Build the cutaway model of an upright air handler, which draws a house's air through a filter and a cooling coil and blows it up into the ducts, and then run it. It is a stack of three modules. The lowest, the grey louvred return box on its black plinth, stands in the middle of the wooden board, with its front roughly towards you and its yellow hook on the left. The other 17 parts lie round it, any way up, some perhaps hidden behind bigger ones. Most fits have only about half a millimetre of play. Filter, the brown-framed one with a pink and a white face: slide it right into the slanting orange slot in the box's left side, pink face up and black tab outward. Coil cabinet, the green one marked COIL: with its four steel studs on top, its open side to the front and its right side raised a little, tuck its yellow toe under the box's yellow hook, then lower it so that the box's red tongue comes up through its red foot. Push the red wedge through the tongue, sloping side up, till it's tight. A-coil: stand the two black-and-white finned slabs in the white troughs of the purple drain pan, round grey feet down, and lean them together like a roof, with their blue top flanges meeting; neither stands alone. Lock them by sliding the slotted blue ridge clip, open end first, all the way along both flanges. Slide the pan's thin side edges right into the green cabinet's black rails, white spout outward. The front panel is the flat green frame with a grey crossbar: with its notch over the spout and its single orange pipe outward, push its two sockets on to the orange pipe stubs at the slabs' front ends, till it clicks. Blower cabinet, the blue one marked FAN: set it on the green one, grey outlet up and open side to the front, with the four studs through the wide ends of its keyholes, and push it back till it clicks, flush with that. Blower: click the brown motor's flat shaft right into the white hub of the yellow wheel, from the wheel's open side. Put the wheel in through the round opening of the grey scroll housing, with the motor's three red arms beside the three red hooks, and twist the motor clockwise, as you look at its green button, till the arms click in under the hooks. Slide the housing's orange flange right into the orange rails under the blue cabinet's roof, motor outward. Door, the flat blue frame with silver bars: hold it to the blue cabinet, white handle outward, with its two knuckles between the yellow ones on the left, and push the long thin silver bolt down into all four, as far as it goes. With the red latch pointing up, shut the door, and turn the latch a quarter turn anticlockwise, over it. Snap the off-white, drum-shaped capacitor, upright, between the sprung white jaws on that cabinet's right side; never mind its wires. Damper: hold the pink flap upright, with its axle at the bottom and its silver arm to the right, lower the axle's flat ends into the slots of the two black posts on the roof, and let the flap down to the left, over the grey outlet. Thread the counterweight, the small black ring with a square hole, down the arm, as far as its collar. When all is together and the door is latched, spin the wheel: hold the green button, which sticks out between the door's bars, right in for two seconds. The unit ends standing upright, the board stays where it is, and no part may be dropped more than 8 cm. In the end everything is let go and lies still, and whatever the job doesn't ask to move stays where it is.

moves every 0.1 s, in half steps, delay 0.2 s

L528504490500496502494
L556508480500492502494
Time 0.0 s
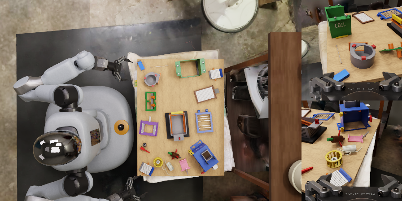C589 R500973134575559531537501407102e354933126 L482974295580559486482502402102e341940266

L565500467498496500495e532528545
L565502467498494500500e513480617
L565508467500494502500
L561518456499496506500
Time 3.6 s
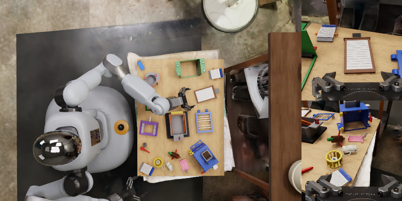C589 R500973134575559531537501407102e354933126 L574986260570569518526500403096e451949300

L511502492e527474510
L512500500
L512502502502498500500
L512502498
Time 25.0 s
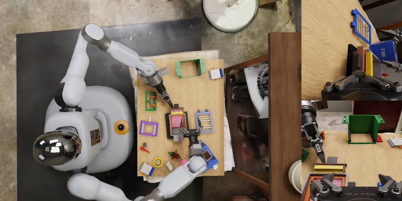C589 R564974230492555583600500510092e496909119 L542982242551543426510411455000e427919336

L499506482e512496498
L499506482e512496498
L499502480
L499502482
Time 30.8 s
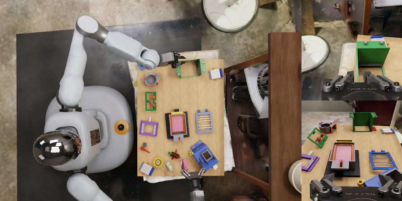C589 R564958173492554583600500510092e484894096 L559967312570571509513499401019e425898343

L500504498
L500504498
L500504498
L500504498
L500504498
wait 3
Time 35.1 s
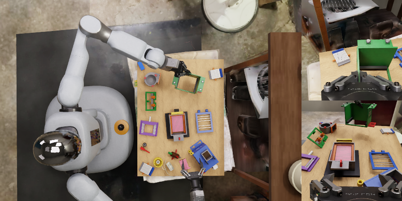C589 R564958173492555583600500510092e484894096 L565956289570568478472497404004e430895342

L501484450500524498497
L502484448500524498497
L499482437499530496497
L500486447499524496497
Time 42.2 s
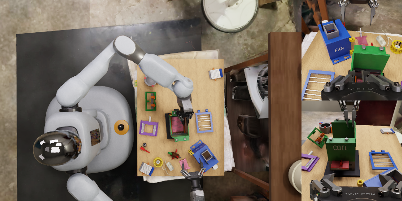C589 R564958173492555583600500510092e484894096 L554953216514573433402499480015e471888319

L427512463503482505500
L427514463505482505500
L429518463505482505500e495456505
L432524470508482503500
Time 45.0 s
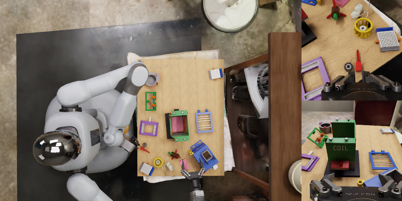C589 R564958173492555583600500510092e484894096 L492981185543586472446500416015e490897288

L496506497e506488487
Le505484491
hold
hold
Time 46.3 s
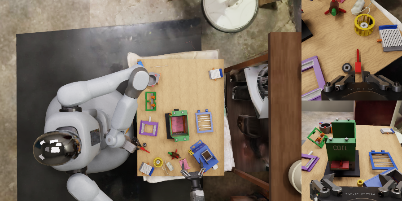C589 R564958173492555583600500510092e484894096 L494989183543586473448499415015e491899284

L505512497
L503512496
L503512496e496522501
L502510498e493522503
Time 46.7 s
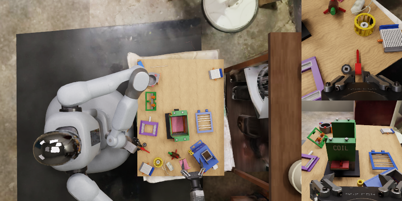C589 R564958173492555583600500510092e484894096 L495991182543586473448499415015e491900284

L502506500502500502485
L504500501500500500485
L504500501500498500487
L502500502500498500487
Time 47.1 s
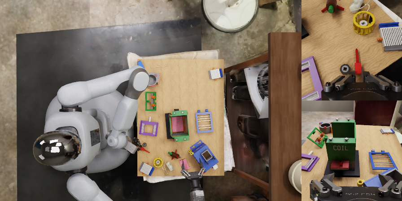C589 R564958173492555583600500510092e484894096 L495992181542587473447500415014e491903284

L502500500500500500487
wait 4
L502470500
L504440503500498500490
L531436509498484498490
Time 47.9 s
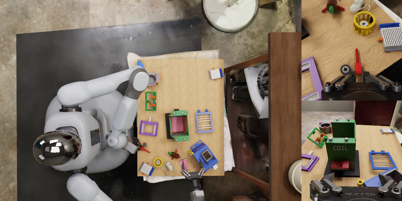C589 R564958173492555583600500510092e484894096 L495992182542587474447500415014e491902284

L554450518498474498490
L567464524500468498490
L571468527498466498490
L567472524498466500490
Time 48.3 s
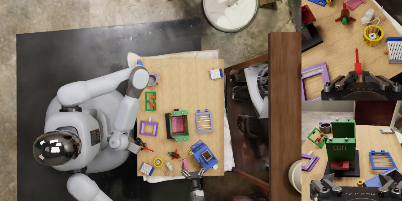C589 R564958173492555583600500510092e484894096 L502982185545587479459500409014e491898285

L567474526500466500490e507464491
L571472525500466498490e510452485
L569472524501468496490
L542484516500480498490
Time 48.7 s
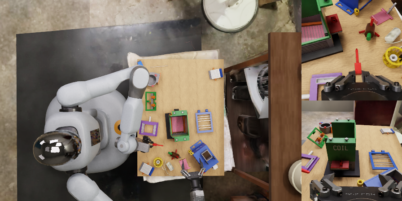C589 R564958173492555583600500510092e484894096 L515977190548587490482499402014e492894284

L535488511500484500490e506460489
L534488513500484500490e506452485
L544486517501484496490
L531492513500486498490
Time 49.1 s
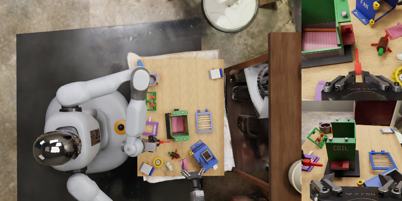C589 R564958173492555583600500510092e484894096 L524974193549587498497499400014e493889282

L517496507500492500490
L514500502e501476490
L514504502e501474490
L518504505
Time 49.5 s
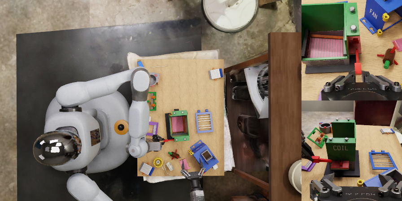C589 R564958173492555583600500510092e484894096 L529973195550587501505499400014e493885281

L512506504
L510508501
L508508501
L508508503
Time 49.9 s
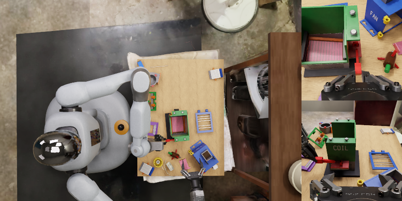C589 R564958173492555583600500510092e484894096 L532973196550586501505499400014e493882281

L506506501502498500490
L504504503
hold
L498502502
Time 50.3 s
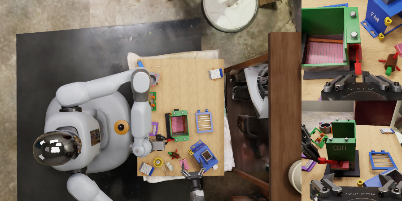C589 R564958173492555583600500510092e484894096 L534974196550586502506499400014e493883280

L498502502
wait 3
L498502500
L498502500502500500490
L502506500
L508508501
L516508502
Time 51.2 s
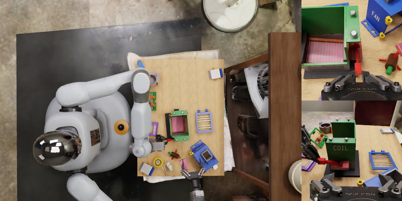C589 R564958173492555583600500510092e484894096 L534975196550586503506500400014e494883279

L518504501
L518500503
L514500502
L514500500
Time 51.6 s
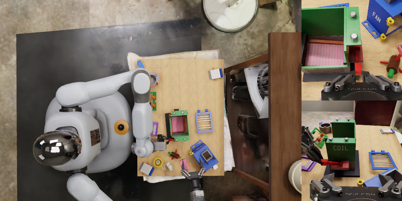C589 R564958173492555583600500510092e484894096 L536976196550587504506501400014e494883279

L514500502
L514500502
L512500502
L508500501
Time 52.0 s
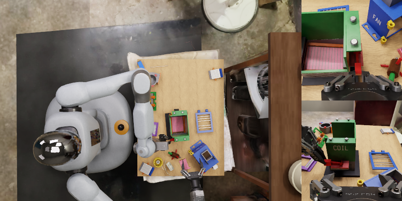C589 R564958173492555583600500510092e484894096 L539976196550586504506501400014e494883279

hold
hold
hold
L500500500500500500514
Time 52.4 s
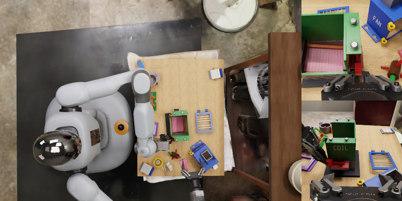C589 R564958173492555583600500510092e484894096 L540976197550586504506501400014e494883279

L500500500500500500507
hold
hold
hold
hold
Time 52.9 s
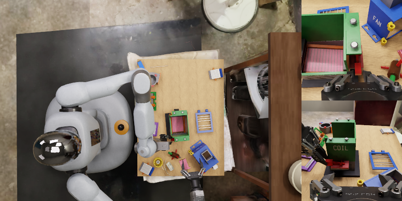C589 R564958173492555583600500510092e484894096 L540976197550586504506501400021e494883279

L490482499
L480466499
L471490494500502498480
L469524493500502498480
L472532498500500500489
L494514499
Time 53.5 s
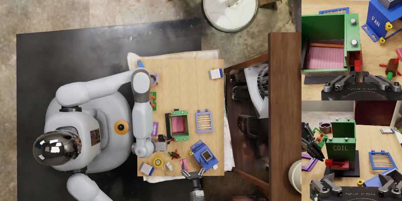C589 R564958173492555583600500510092e484894096 L536974196551586504506501400006e494882279

L514502500
L522500501
L522500503
L522500503
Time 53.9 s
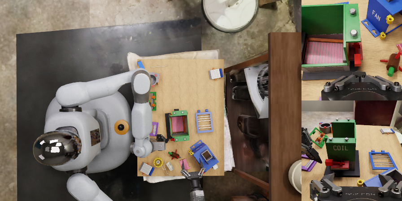C589 R564958173492555583600500510092e484894096 L536977196551586503506500400000e494884279

L520500503
L512500502
L510498501
L510498501
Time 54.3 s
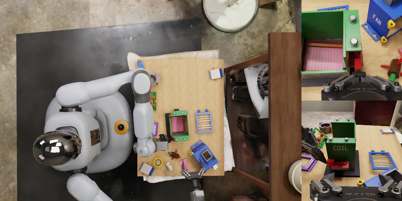C589 R564958173492555583600500510092e484894096 L539977197551586504506501400000e494884279

L514498502
L510498501
L508498501
L502496500
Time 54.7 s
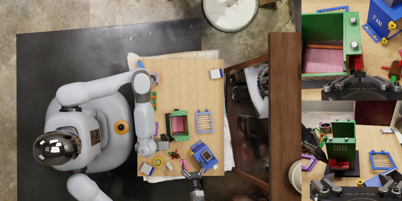C589 R564958173492555583600500510092e484894096 L541977197550586503506501400000e494884279

L498496500
L492496499
L492496499
L494498499
hold
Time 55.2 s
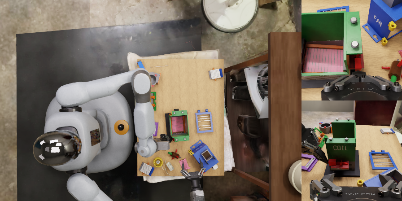C589 R564958173492555583600500510092e484894096 L540977197551586504506501400000e494884279

hold
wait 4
R475510490491490495478 L480492499
R452520481480480487478 L458486498
R443518475478476485484 L460486522500508498500
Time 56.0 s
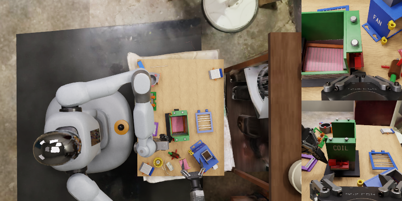C589 R563959173491556583599499511090e483894095 L539977197551586504506501400000e493884280

R442516479478474485500 L476488553499514496500
R463510489487484492500 L489496547501510496500
R465508491489486492500 L489498547501510496500
R457518479482482487500 L494496558499514496500
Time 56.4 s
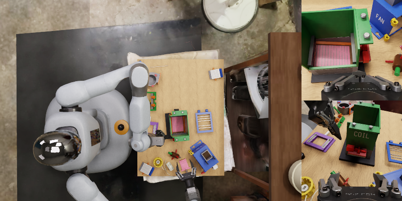C589 R553963169485569571596493527071e479890091 L534974203553585501502500400000e491881288

R464510487487484490500 L496500558500510498500
R461508490487484490500 L494500552501510496500
R453518479482480487500 L495498560499514494500
R462510486487484492500 L494500556501510496500
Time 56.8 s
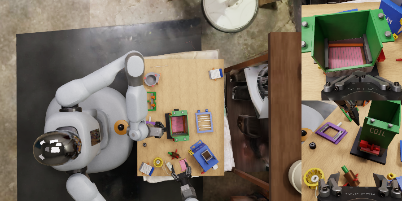C589 R546966166483577562592489538071e476887088 L534972213556583496494499400000e485878300

R459512488485482490500e484476487 L492504525
R449520478480478487500e476474482 L494504501
R437520477478474487500 L496504499
R438518479478474485500 L496504499
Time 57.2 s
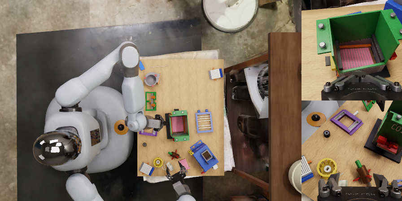C589 R537970162482585550585488552071e472884085 L533972221558581493489499401000e479877309

R438518481478474485500 L498504500
R438520483478474485500 L498502500
R438520483478474485500
R436520481478474487500
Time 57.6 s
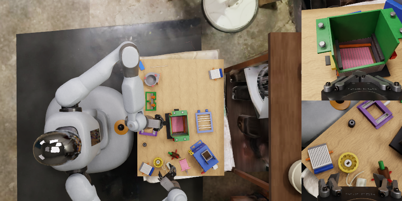C589 R525975156485594531572489568071e466881081 L533972221558581493489499401000e479877309

R440518483482476487500
R447516486483480489500
R459512488487484492500
R475506494492492497500
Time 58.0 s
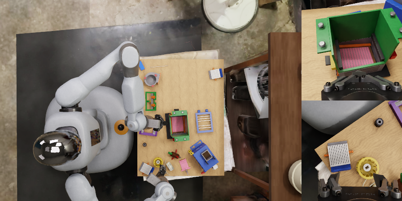C589 R514979152491599514558494581071e461881078 L533972221558581493489499401000e479877309

R481506493494494497500
R481506491493492495500
R479508493493492495500
R482506495494494497500
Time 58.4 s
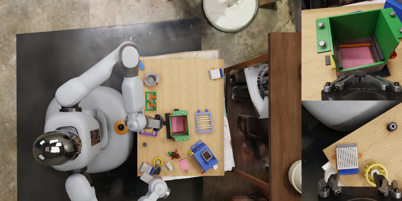C589 R509981150495600507552497585071e459881077 L533972221558581493489499401000e479877309

R485504494496496497500
R487504492496496497500
R487506494496496497500e500488500
R487506494494496497500e504486503
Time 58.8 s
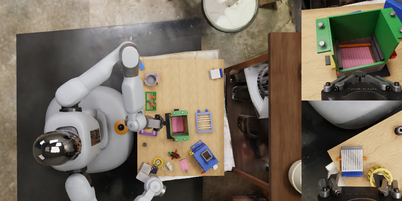C589 R507981149497600503548499588071e458881076 L533972221558581493489499401000e479877309

R491502495494496497500
R494500499
hold
hold
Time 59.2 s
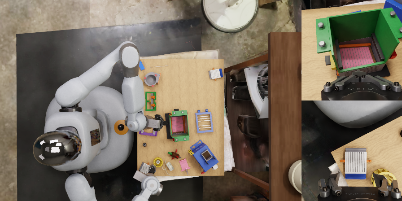C589 R504982148499600500546500589071e457879076 L533972221558581493489499401000e479877309

hold
R500518500
R500534500
R496538499
R496532499
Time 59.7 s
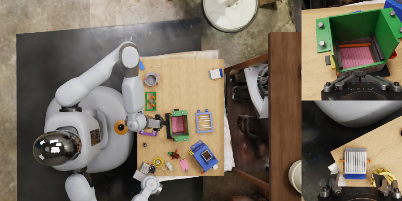C589 R505984149500600500546500589071e458879076 L533972221558581493489499401000e479877309

R498520500
R498516500
R500516500
R498516500
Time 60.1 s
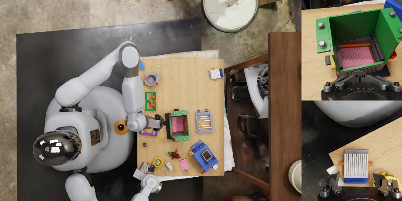C589 R504989149499600500546500589071e460880077 L533972221558581493489499401000e479877309

R498516498
R500516498
R500516500
R498512500
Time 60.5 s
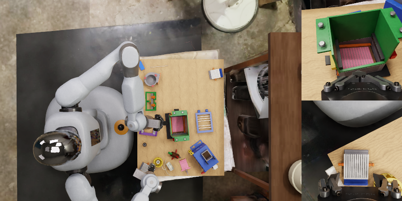C589 R504992149500600500546500589071e460881078 L533972221558581493489499401000e479877309

R498506500500500502460
R500504500500500502460
R500502500500500500460
R500502500500500500460
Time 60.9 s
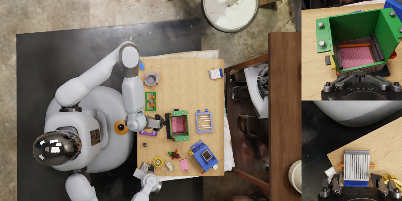C589 R504993149499600500546501589057e461881078 L533972221558581493489499401000e479877309

R500502500500500500460
R498502500500500500460
hold
hold
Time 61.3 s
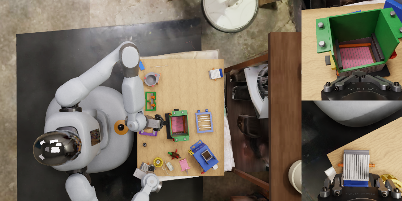C589 R504993149499600500546501589054e461881078 L533972221558581493488499401000e479877309

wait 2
R500472500
R500442500
R527420534501506496490
R547416565501512494490
R554442575501510494490
R553470566499510494490
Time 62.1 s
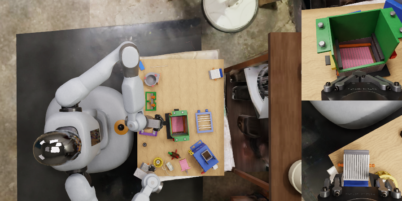C589 R505983152498600499549502587054e462879079 L533972221558581493488499401000e479877309

R545486563499510496490
R530490545
R530496545500506498490
R536502556498512498490
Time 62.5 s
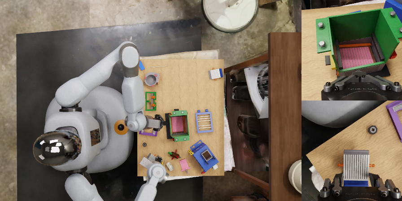C589 R514977165501600498555501583054e475876088 L533972221558581493488499401000e479877309

R542502569498510498490e563488564
R529500549500506498490e542484547
R529516537500506498490
R529532537498508498490
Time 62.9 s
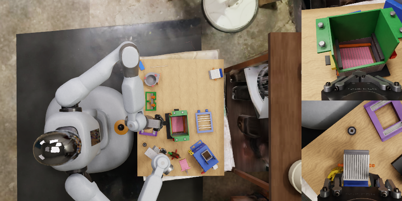C589 R520978176502600498561500579054e485875097 L533972221558581493488499401000e479877309

R524538540498508500490
R517530533
R510528518
R505526509
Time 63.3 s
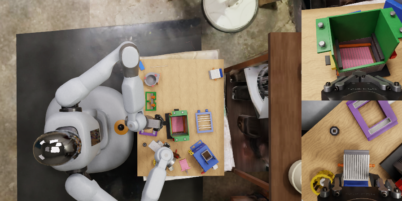C589 R525984183503600497565500576054e492876105 L533972221558581493488499401000e479877309

R502526502
R502522500
R500516500
R502514502
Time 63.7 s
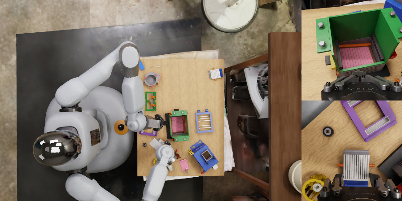C589 R526989184503600497565500576054e494879107 L533972221558581493488499401000e479877309

R502508502
R502508502
R502510502
R502514500
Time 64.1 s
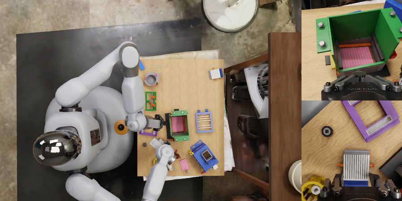C589 R526991184503600497565500576054e494880108 L533972221558581493488499401000e479877309

R502508500
hold
hold
hold
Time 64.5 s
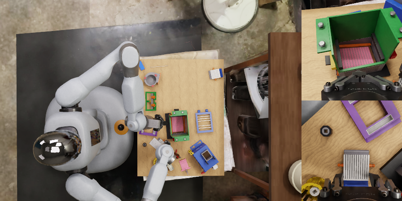C589 R526993184503600497565500576054e494881108 L533972221558581493488499401000e479877309

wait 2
R500500500500502500514 L487510478502512502540
R500500500500502500514 L474518458502526502540
R498478500500502500511 L467524451502532502540
R498456502 L465528452502532502540
R502438486 L468524455502530502530e507520495
